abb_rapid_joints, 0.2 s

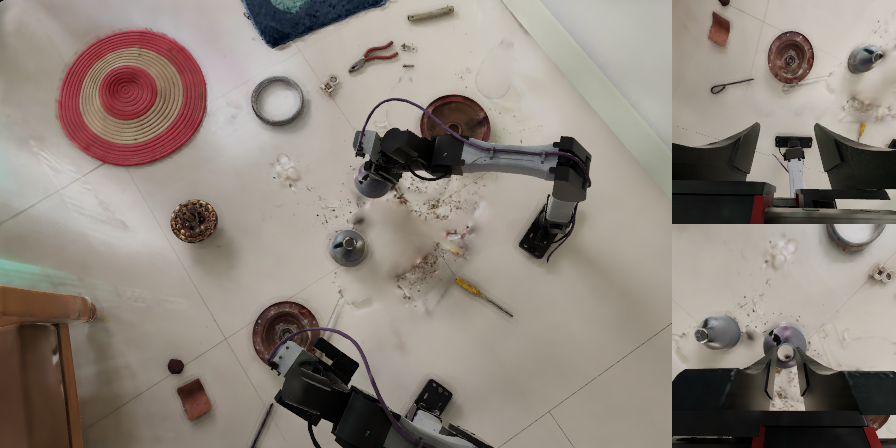R joints 23 107 87 -26 0 0, 453 -118 150, 64 26 -72, 38 -92 0, 29. L joints 11 85 110 -87 4 9, 270 354 317, 47 1 -88, 1 -100 -1, 87. Camera 298 264 1391, 12 -17 -98, -81 -59 0
T_ROB_R: MoveAbsJ [22.9,107.4,86.8,-26.0,0.5,0.5], vmax, fine, tool0;
T_ROB_R: g_MoveTo 29.4;
T_ROB_L: MoveAbsJ [10.7,84.7,109.5,-87.3,4.3,9.3], vmax, fine, tool0;
T_ROB_L: g_MoveTo 87.0;

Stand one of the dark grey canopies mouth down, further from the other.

T_ROB_R: MoveAbsJ [17.9,110.4,92.8,-28.1,0.1,0.4], vmax, fine, tool0;
T_ROB_R: g_MoveTo 0.0;
